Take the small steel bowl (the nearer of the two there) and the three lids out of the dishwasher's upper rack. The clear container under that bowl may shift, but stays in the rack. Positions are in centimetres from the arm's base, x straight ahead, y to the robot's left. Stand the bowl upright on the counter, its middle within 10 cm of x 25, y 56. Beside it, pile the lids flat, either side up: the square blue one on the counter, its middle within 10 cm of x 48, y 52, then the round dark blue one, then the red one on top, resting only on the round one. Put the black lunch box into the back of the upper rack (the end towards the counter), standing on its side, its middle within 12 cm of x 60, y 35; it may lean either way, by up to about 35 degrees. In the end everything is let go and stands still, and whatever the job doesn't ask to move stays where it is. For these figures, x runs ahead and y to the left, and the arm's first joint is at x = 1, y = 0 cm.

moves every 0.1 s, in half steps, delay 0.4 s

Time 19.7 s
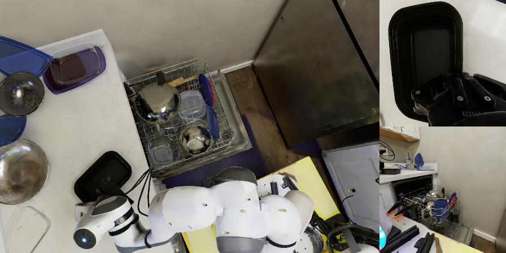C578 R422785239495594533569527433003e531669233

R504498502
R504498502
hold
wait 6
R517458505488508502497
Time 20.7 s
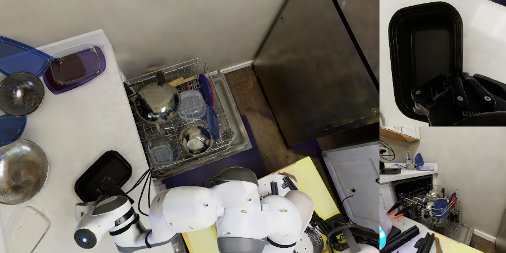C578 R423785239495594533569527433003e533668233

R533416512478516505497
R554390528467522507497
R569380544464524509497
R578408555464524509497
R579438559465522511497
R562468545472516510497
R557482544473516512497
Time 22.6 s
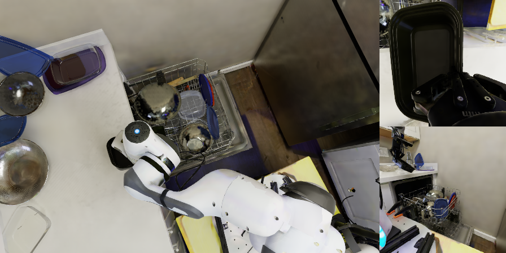C578 R457760267484595474529479406003e562652225

R545478549463520512497
R540482552459522513497
R535488559456524515497
R520500556453524515497
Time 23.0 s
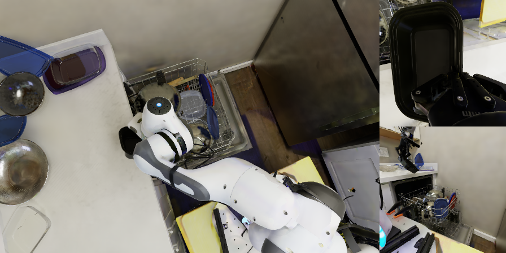C578 R464758274478591464521468407003e564652227

R506508555451526516497
R488518551451526516497
R478526549451524516497
R467534545451524516497
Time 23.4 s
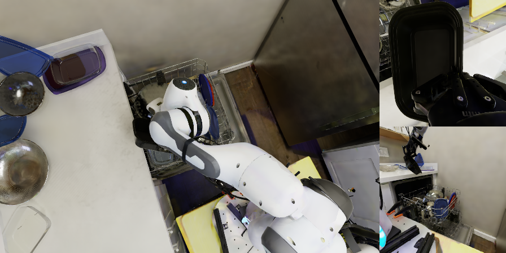C578 R474757282467580450507449414003e566653232

R461538544450526518497
R459542544449526516497
R457542545449528516497
R458544547450528515497
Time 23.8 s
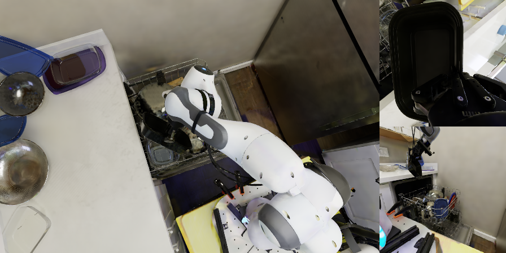C578 R475760286455567441500434425003e566656241

R458544547449528513497
R461542547449528513497
R461544547449528513497
R462544549449530513497
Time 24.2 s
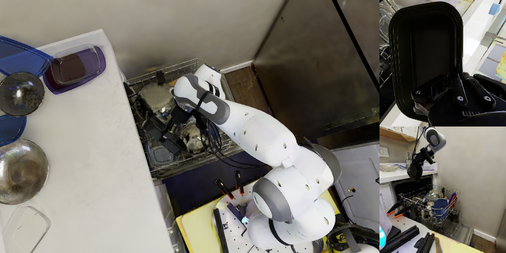C578 R471768291440547435494417445003e565663256

R462546549449530513497
R461554547447528515497
R460562546449528516497
R456576538454522517497
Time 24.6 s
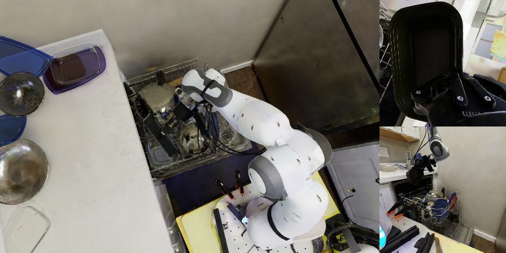C578 R468774294430532436492407463003e565670266

R454588529461518519497
R452592524467514519497
R450594518475510520497
R449596510481506521497
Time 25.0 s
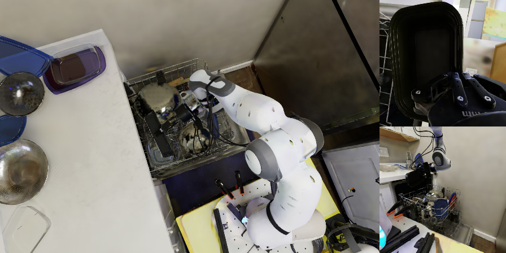C578 R464782298419514442493401485003e565681276

R448598506486504521497
R457576507491502518497
R452576501494500518497
R450574499495500517497
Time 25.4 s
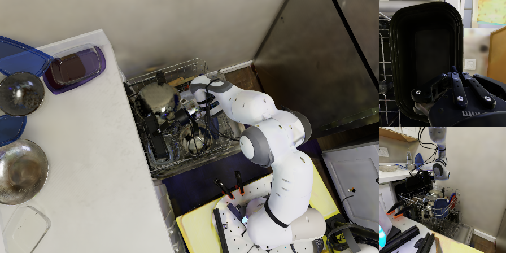C578 R459795298416502446498400499003e564695285

R448572496495500517497
R453566497496500514497
R455554495494500512497
R458542496496500511497
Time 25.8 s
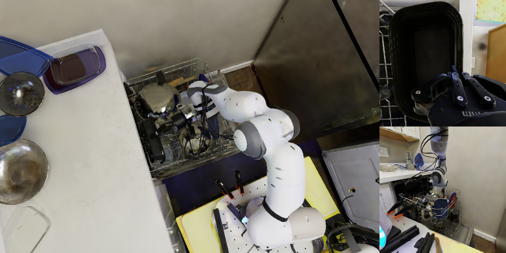C578 R454805297415495447504400502003e561708289

R461534496498502510497
R463528496498502510497
R468526495498502507497
R472528497498502507497
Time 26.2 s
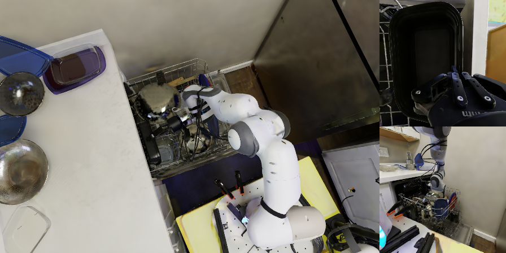C578 R449812295416492447507400504003e558717291

R473528496499502506497
R473530496
R475530497
R479528499
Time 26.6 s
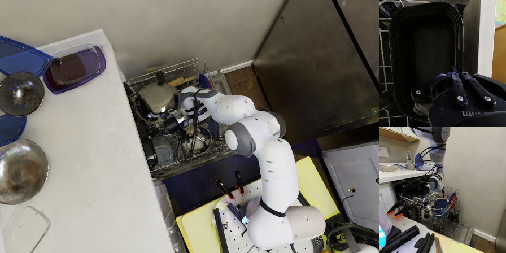C578 R445813294416489447510401505003e556721291

R483528501
R486526501
R488526502
R488526502
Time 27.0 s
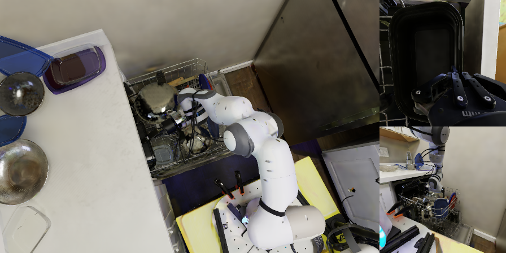C578 R443813293416489447511401505003e555722291

R488526502
R490524500
R493518501
R496510501
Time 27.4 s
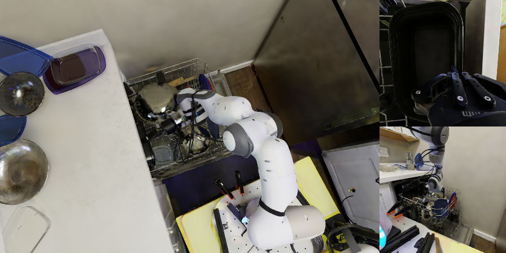C578 R443814293416488447511401505003e555723291

R500502503
R501496504
R503494503
R503496500
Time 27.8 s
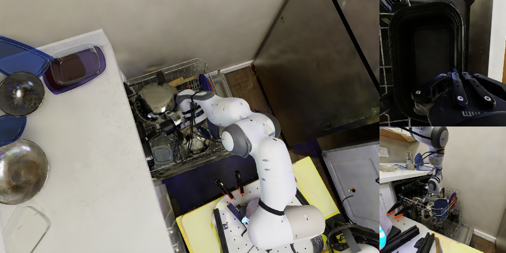C578 R441817293416487448512401505003e554726291

R505496496
R503496495
R503496495
R505496496
